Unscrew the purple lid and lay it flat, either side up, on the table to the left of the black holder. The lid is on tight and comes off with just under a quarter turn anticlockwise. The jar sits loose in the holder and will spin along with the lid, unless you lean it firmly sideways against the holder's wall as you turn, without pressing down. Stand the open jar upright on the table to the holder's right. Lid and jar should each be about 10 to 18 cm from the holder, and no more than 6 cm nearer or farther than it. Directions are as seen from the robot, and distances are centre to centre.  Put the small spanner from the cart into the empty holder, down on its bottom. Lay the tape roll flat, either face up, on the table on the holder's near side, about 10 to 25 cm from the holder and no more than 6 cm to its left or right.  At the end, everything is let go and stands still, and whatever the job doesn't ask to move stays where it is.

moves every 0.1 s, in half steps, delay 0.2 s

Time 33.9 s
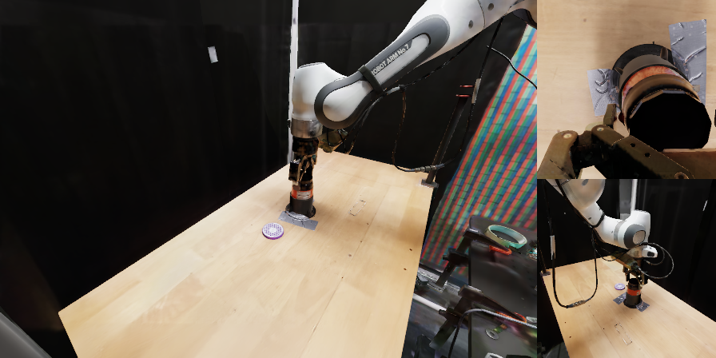C529 R526594404500600500445500417087e622474359

hold
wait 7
R498502501500500500460
R498502501500500500460
R498502501500500500460
R498502501500500500460
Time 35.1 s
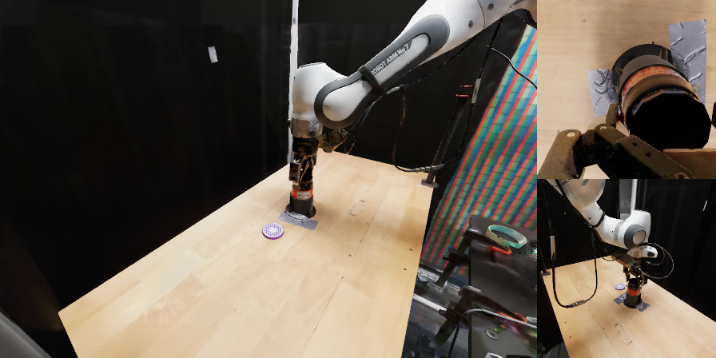C529 R526594404500600499445500417075e622474359

R498502499500500500460
R498504499500500500460
R498504499500500500460
hold
hold
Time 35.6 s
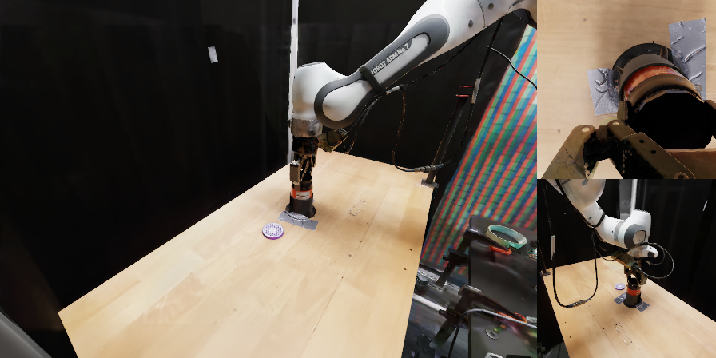C529 R526594404500600500445500417069e622473358

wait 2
R498460499
R498418499
R498374499
R498336499
R501356498
R503390497
R506432495
R508462494
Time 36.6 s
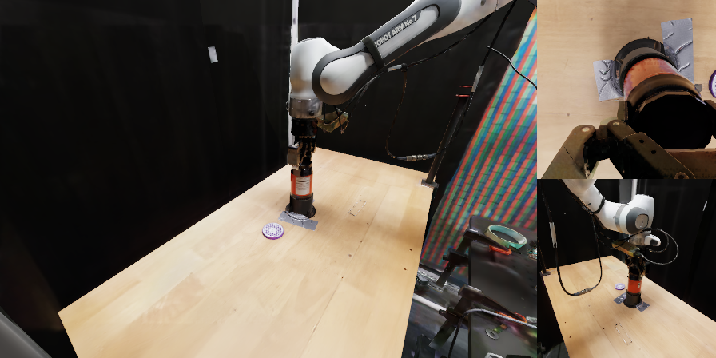C529 R524577405501600500445500417069e624470356

R512474495
R511474497
R511474497
R511476497
R509480497
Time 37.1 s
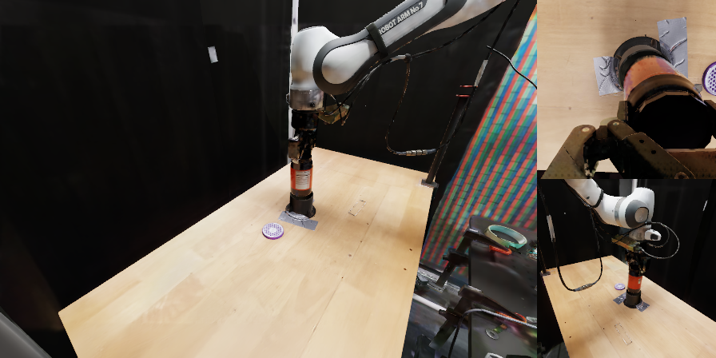C529 R524575405500600499445499417069e625468355

R507490496
R506498495
R505506497
R502506499
R499506502
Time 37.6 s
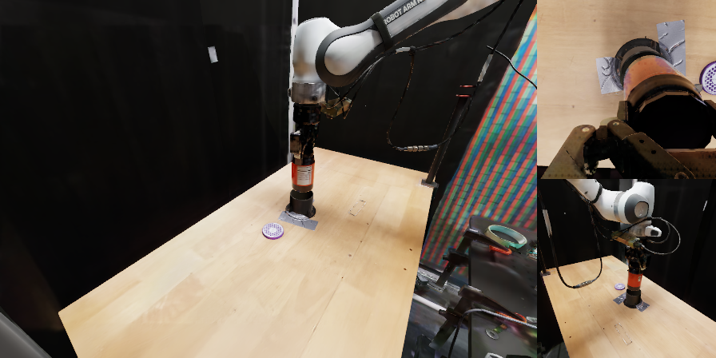C529 R526572404500600499445500416069e626466354

R497502503
R495500503
R495500503
R509500519
R525498537
R553498568
R577498592
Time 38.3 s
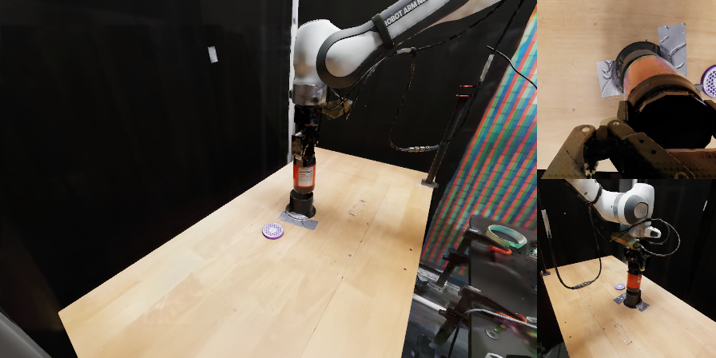C529 R527572405501600499445500417069e628466355

R593500607
R600500613
R588522597
R573542578
R545576547
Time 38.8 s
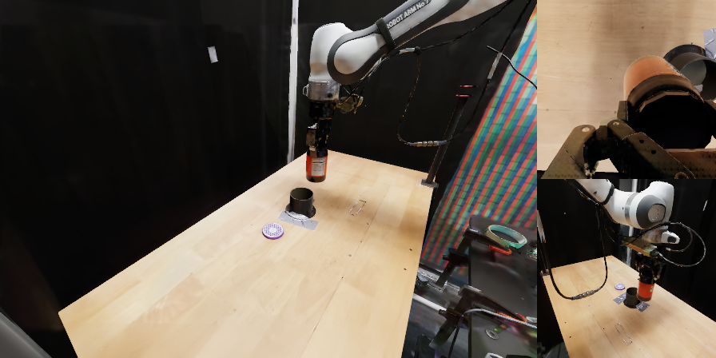C529 R543573425500600499444499417069e633465359

R522604523
R502608509
R493604504
R490578505
R491556510
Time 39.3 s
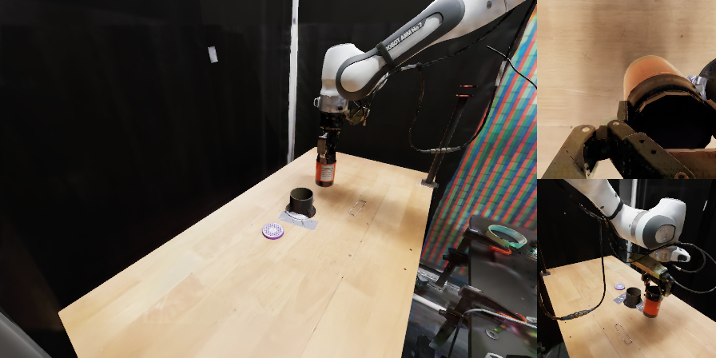C529 R550587430499600498444498417069e634468363

R492534512505496497490
R494524515505496497490
R494520515506496495490
R494520515506496495490
R494520515506496495490
